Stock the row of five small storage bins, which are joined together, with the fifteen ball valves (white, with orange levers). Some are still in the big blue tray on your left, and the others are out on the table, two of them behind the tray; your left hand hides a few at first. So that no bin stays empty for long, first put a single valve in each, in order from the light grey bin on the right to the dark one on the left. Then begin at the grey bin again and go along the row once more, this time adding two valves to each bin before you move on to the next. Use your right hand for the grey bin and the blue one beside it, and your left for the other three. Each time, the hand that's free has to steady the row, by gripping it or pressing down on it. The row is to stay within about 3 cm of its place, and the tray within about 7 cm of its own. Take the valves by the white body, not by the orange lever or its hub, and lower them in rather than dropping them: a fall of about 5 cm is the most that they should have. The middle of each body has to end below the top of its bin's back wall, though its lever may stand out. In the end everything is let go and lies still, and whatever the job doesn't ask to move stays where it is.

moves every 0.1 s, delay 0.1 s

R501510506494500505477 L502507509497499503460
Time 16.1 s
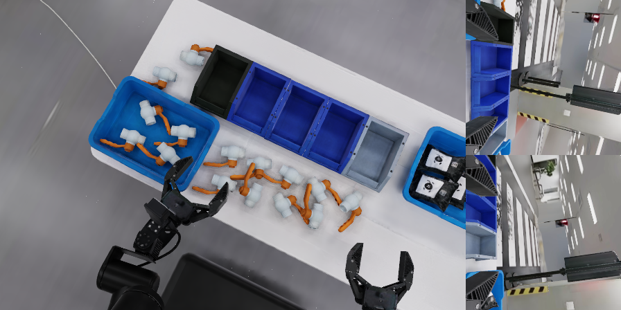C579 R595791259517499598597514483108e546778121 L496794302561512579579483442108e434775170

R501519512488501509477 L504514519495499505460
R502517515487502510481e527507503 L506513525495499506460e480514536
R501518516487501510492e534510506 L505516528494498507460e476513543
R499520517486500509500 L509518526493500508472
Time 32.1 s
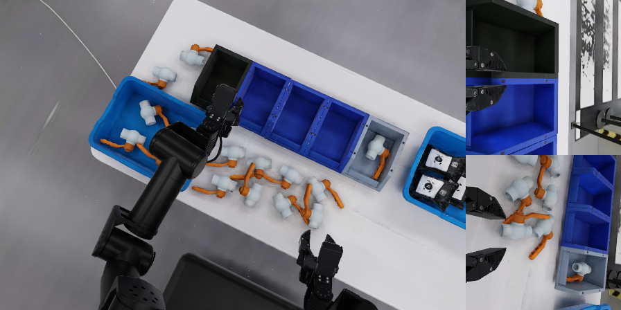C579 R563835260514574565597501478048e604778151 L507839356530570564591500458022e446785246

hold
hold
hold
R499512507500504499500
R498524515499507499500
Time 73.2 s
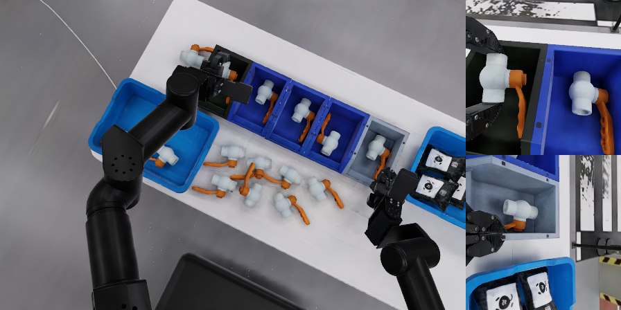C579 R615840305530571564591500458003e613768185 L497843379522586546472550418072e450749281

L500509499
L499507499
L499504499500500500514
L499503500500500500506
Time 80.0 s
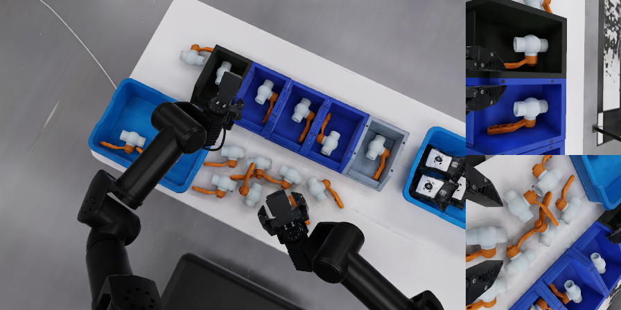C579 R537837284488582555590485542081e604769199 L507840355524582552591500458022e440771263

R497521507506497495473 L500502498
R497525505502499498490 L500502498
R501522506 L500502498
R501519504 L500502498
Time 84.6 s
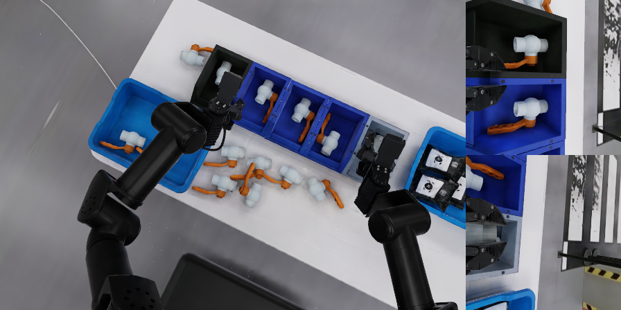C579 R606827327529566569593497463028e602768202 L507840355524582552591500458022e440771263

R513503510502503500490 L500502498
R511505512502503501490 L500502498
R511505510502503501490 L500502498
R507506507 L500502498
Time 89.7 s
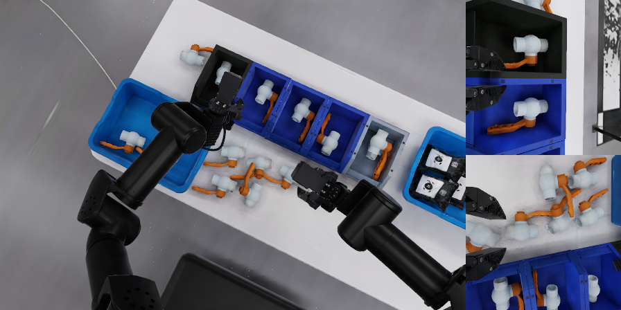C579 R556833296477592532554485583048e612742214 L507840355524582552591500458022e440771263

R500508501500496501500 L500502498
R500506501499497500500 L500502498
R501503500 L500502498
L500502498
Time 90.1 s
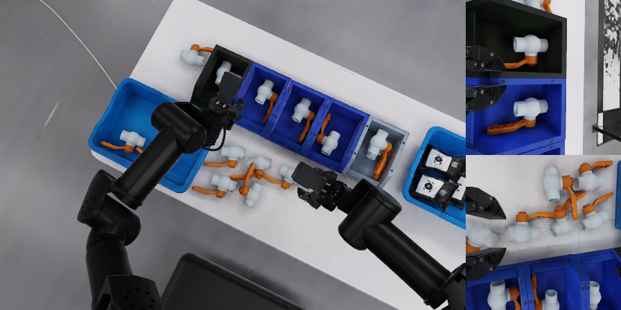C579 R556836296475592530550486585048e611742214 L507840355524582552591500458022e440771263

L500502498
L500502498
L500502498
L500502498
L500502498
L500502498
R499515504500501501500 L500502498
R497529507500502502500 L500502498
R496535504 L500502498
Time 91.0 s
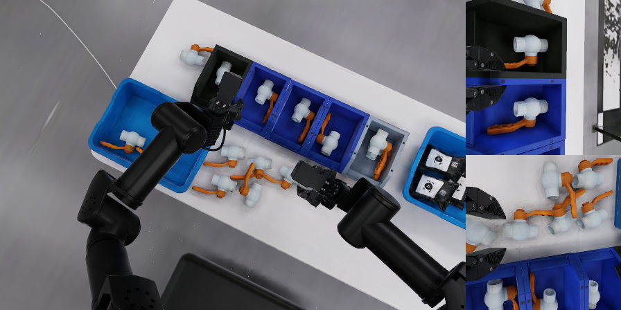C579 R556839298474592531551486585048e610744215 L507840355524582552591500458022e440771263

R497530504 L500502498
R498522504 L500502498
R498518502 L500502498
R499510501500500500460 L500502498
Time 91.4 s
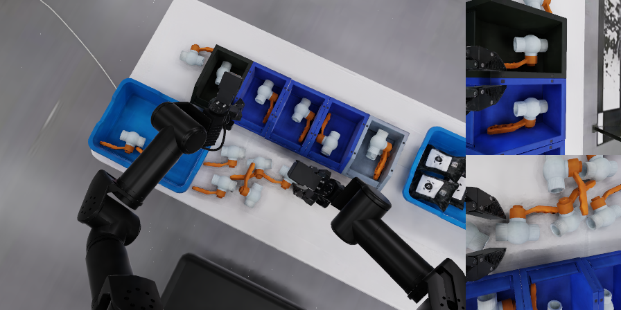C579 R555849299474592531551486585048e605749216 L507840355524582552591500458022e440771263

R499504500500500500460 L500502498
R499501500500500500461 L500502498
R499501500500500500472 L500502498
R499501500500500500472 L500502498
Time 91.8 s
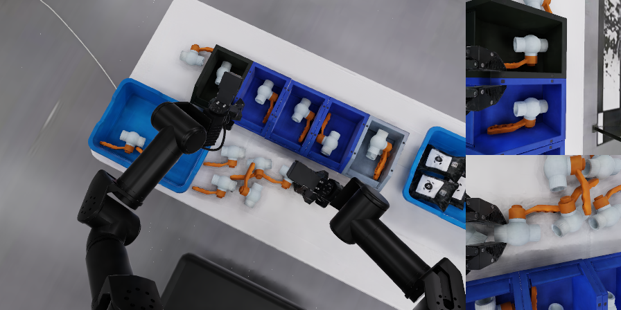C579 R555851300474592530551486585029e604750217 L507840355524582552591500458022e440771263

R499501500500500500472 L500502498
R507493504 L500502498
R514486507 L500502498
R515471509501503499490 L500502498
R509462506501505499490 L500502498
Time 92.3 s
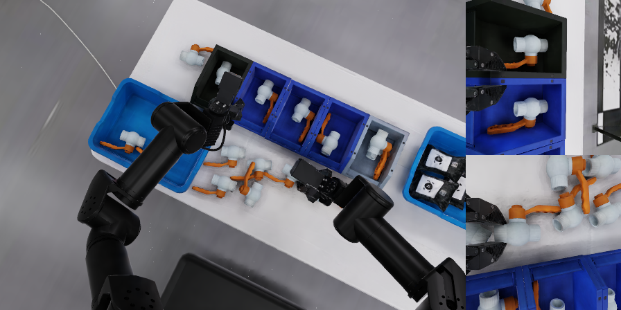C579 R558848300475592530552487584029e605749216 L507840355524582552591500458022e440771263

R502468505501511500490e506497496 L500502498
R503479504501517500490e499509496 L500502498
R501487500500518501490 L500502498
R503486502500518500490 L500502498
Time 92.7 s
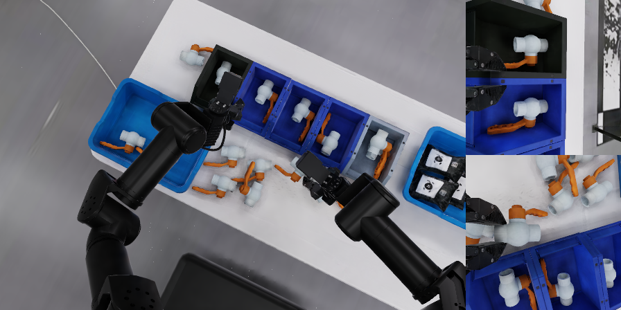C579 R561839301482592534566486573029e607748215 L507840355524582552591500458022e440771263

R503486503501518501490 L500502498
R503487502502518501490 L500502498
R506490500503519501490 L500502498
R505490501503519502490 L500502498
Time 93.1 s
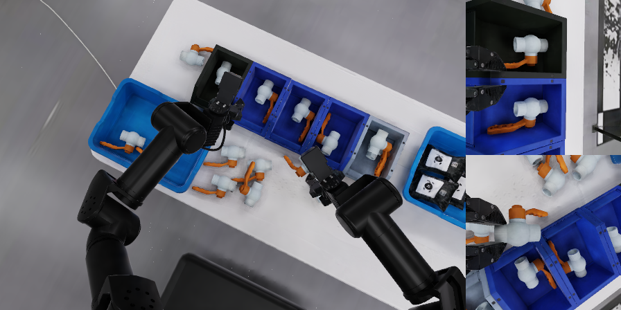C579 R564834301494592539583484553029e604754213 L507840355524582552591500458022e440771263

R506491500503518502490 L500502498
R507491501504518502490 L500502498
R508493500504519503490e497514489 L500502498
R508493500504519503490e500510489 L500502498
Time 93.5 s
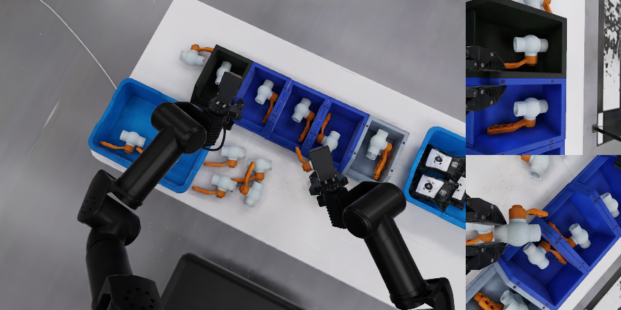C579 R566831301503590544595483528029e600764209 L507840355524582552591500458022e440771263

R515493501505519501490 L500502498
R512493500506518502490 L500502498
R508492499506517503490 L500502498
R508492499507517503490 L500501499
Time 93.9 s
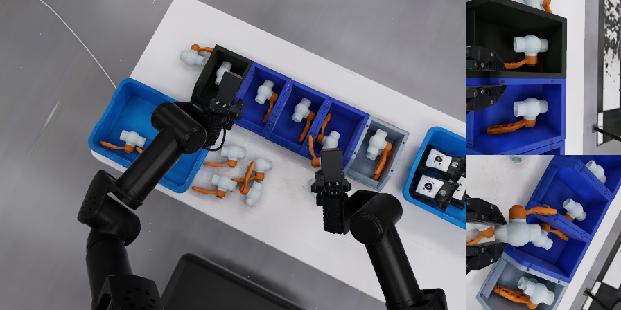C579 R571828301514587548599484500029e599769204 L507840355524582552591500458022e440771263

R504495500504510502490 L500501499
R500498500501503501490 L500502498
R500497502 L500502498
R501497502e505497500 L500501499
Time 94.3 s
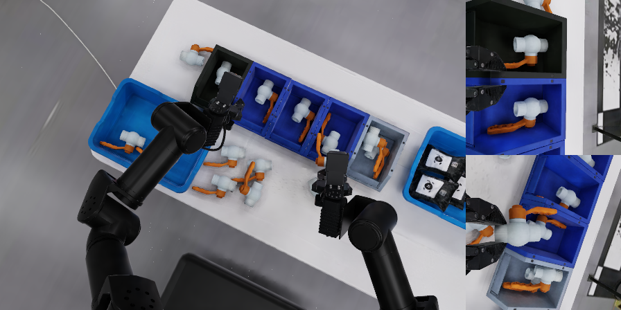C579 R573827301518585550598486488029e597773201 L507840356524582552591500458022e440771263

R501498502e505497500 L500501499
R503498501 L500502498
R502498501 L500502498
R502498501 L500501499
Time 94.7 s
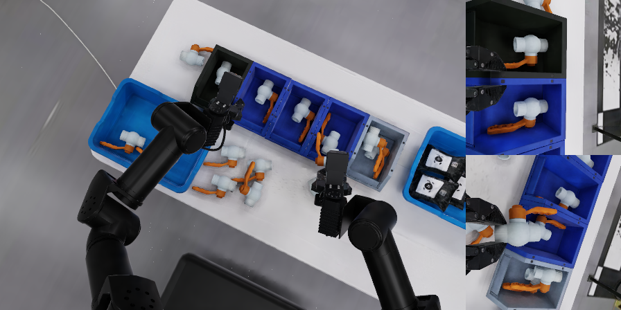C579 R572827301518585550598486488029e598772201 L507840356524582552591500458022e440771263

R502498501 L500501499
R502498501 L500502498
R502498501 L500502498
R501498501 L500501499
L500501499
L500501498
L500502498
R514497502505505501490 L500502499
R527494504509510502490 L500501499
R533498503510511503490 L500501498
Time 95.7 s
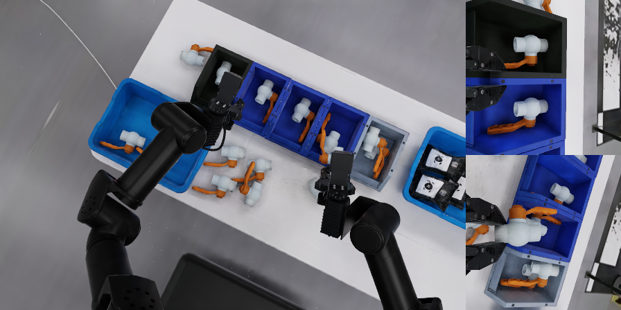C579 R577826302520582553598488482029e599773198 L507840356524582552591500458022e440771263

R530502504511510503490 L500502498
R531509503510511503490 L500502498
R529513502510511503490 L500501498
R528517502510510503490 L500501499
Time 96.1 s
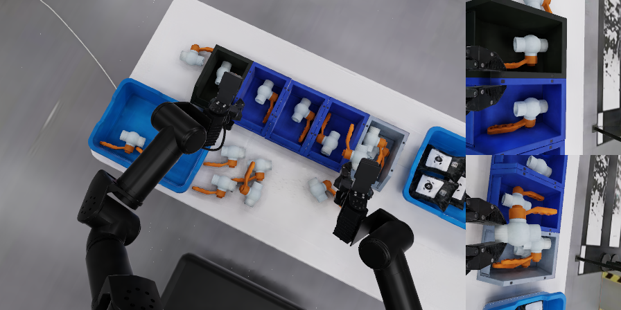C579 R590826305526574562594496465029e602776189 L507840356524582552591500458022e440771263

R525520500510509504490 L500502499
R516515499506506503490 L500502498
R512514498504504502490 L500501498
R512511502506504502490 L500501498
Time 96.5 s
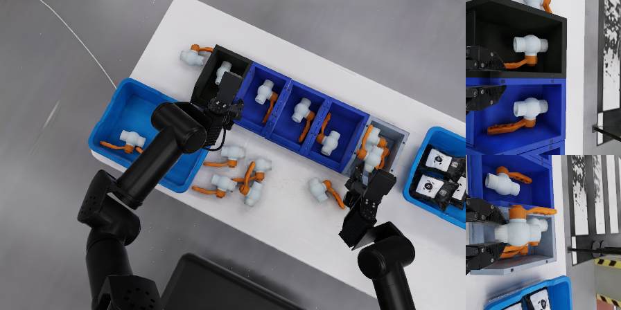C579 R599832306530567568589505456029e602779182 L507840356524582552591500458022e440771263

R511514499504504502490 L500502498
R507513498 L500502498
R505511500 L500501498
R503509501 L500501498
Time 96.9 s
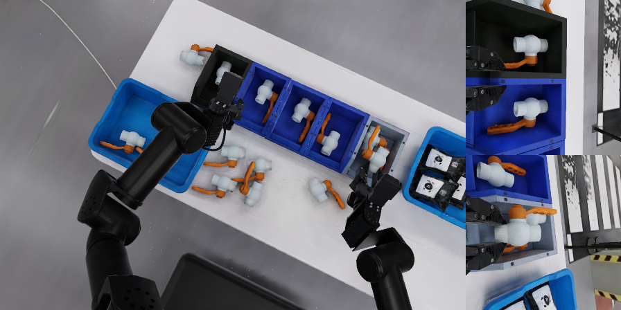C579 R603836307532564570587509452029e600780180 L507840356524582552591500458022e440771263

R501508500 L500502498
R499508500 L500502499
R498509500 L500501499
R497510500 L500501498
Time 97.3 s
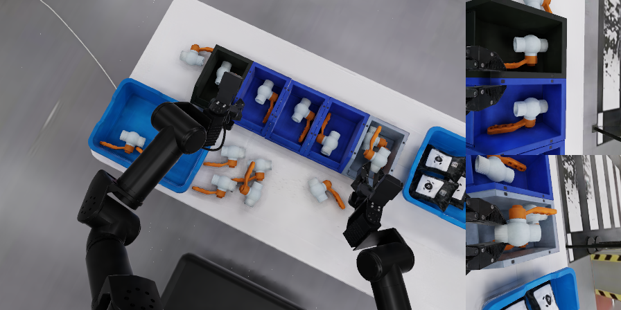C579 R604838307532564570587509452029e600780181 L507840356524582552591500458022e440771263

R497507500 L500502498
R497504499500500500514 L500502498
R497503499500500500510 L500501498
R497503499499500500508 L500501498
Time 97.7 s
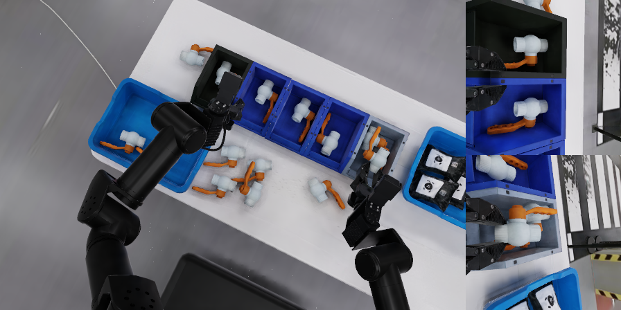C579 R604840307532564570587509452032e599780181 L507840356524582552591500458022e440771263

R497503500 L500502498
R498503500 L500502498
R498503499 L500501498
R498503499 L500501498
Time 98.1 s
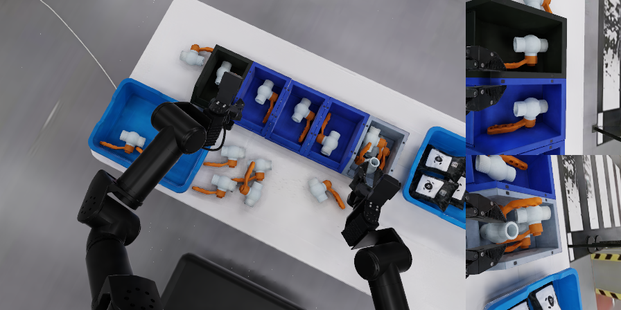C579 R604840307532564570587509452037e599781181 L507840356524582552591500458022e440771263

R498503499 L500502498
R498503499 L500502499
R498503499 L500501499
R498503499 L500501498
R498503499 L500502498
R499502499 L500502498
L500501498
L500501498
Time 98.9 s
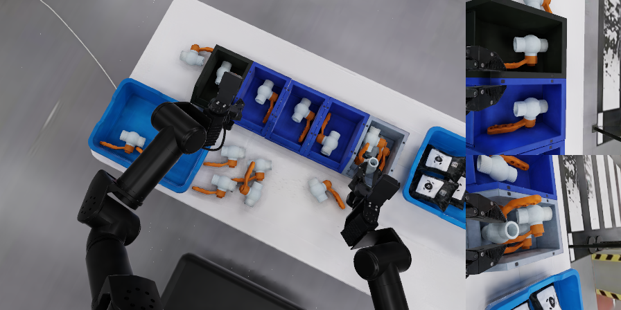C579 R603841307532564569587509452037e599780181 L507840356524582552591500458022e440771263

L500502498
L500502498
L500501498
L500501498
L500502498
L500502498
L500501498
L500501498
L500502499
L500502499
R498489497498496499500 L500501498
R496479495496493499500 L499501498
R490475497494488498500 L500502498
R482479498492485497500 L500502498
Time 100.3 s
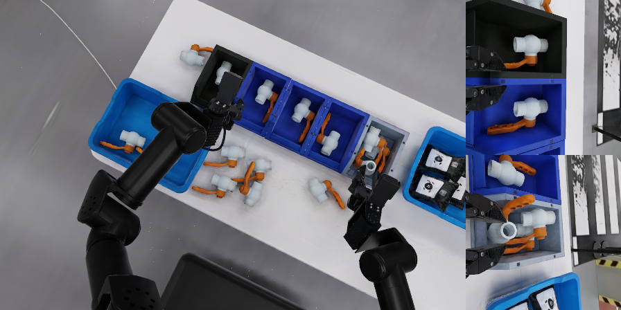C579 R601838304527568568591505458037e603778181 L507840356524582552591500458022e440771263

R476487497492483497540 L500501498
R474493497492483498540 L500501498
R474497496492483499538 L500502498
R474497498493482499519 L500502499
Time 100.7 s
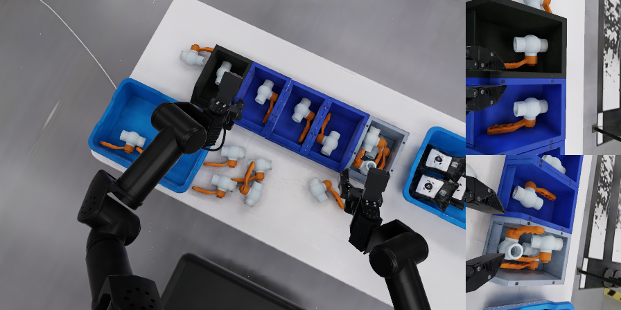C579 R591835302513576563598498481071e608773185 L507840356524582552591500458022e440771263

R474499497494482499509 L500501499
R475500497495482499500 L500501498
R475501496495481499500 L499502498
R475501496496481499500 L500502498
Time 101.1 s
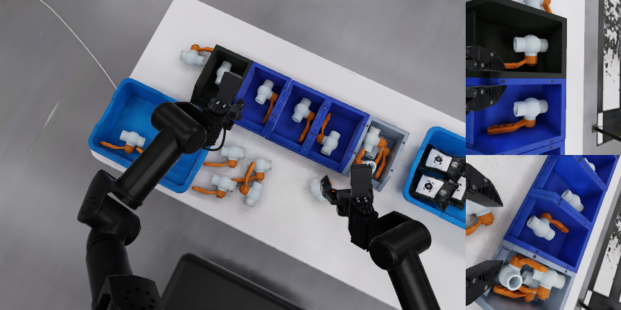C579 R579835300497582557600498509084e610768191 L507840356524582552591500458022e440771263

R478500497497483500500 L500501498
R481500497498486500500 L500501498
R487499499499489500500e500496506 L500502498
R488500498499491500500 L500502498
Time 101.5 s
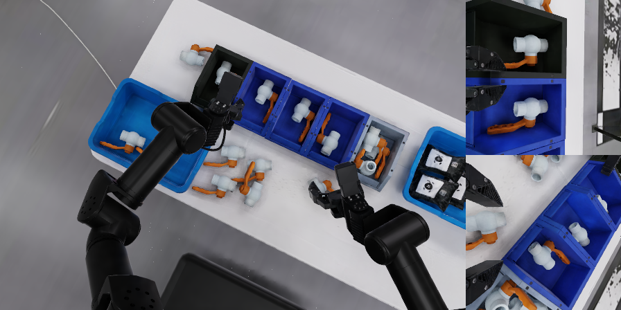C579 R571836298485584551595498531084e612764195 L507840356524582552591500458022e440771263

R487499499500492501500 L500501498
R489498500500493500500 L500501498
R493498500500495500500 L500502498
R493498500500495500500 L500502498
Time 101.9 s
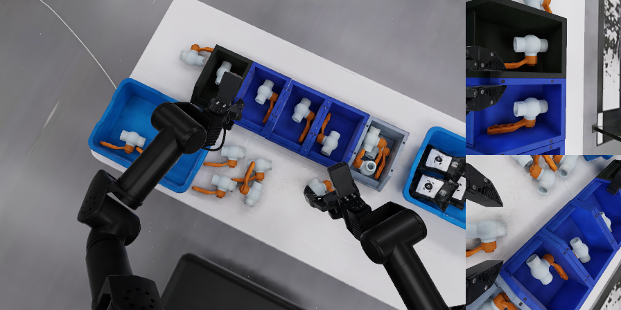C579 R566837297479585548591499541084e612763196 L507840356524582552591500458022e440771263

R492499500501495501500 L500501498
R492498501501495501500 L500501498
R494499500500496500500 L500502498
R497498501 L500502498
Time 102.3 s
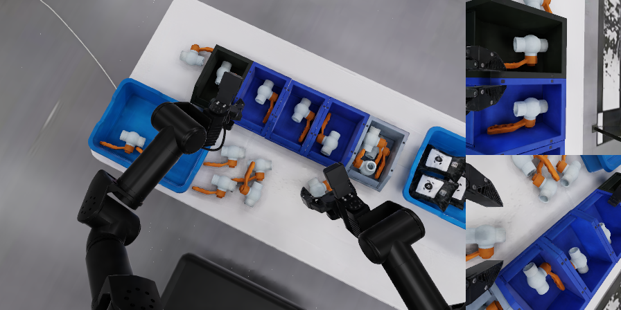C579 R564837296475585547588500547084e612762197 L507840356524582552591500458022e440771263

R498498501 L500501498
R499498501 L500501498
R499498502 L500502498
R499498502 L500502498
L500501498
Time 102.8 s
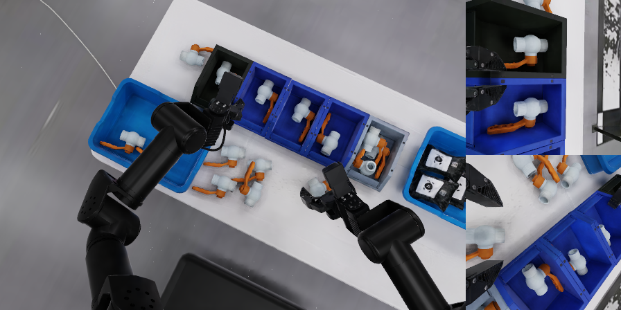C579 R563837296475585546588500548084e612761198 L507840356524582552591500458022e440771263

L500501498
L500502498
L500502498
L500501498
L500501498
L500502498
L500502498
L500501498
L500501499
L500502498
L499502498
L500501498
L500501498
L500502498
L500502498
L500501498
L500501498
L500502498
L500502498
R500514505500499500464 L500501498
R499528510500498500464 L500501499
R498533506499499500472 L500502498
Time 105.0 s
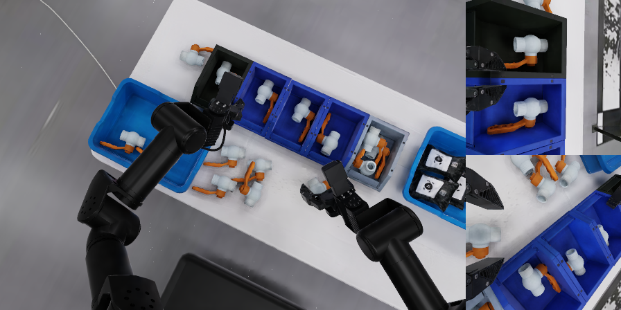C579 R563838298474584547587500549078e612761198 L507840356524582552591500458022e440771263

R498529504499500500490 L499502498
R498523503 L500501498
R498518502 L500501498
R499510500499500500460 L500502498
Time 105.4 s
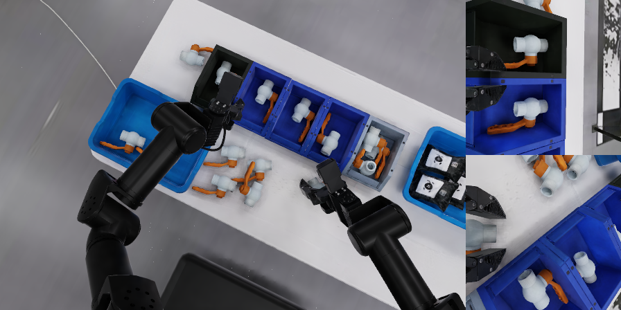C579 R562849301474585546587500550050e607764201 L507840356524582552591500458022e440771263

R500504498499500500460 L500502498
R500501499500500500460 L500501498
R500501499500500500472 L499501498
R501501499500500500472 L500502498
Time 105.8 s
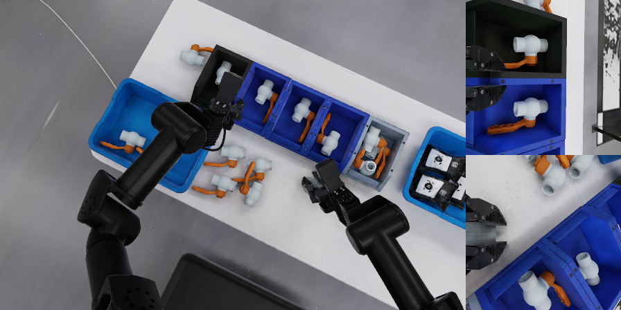C579 R562851301473585546587500550028e606765202 L507840356524582552591500458022e440771263

R501501499500500500472 L500502498
R501487500500502500490 L500501499
R502473501500504500490 L500501499
R506456511503510499490 L499502498
R511449517505516499490 L499502498
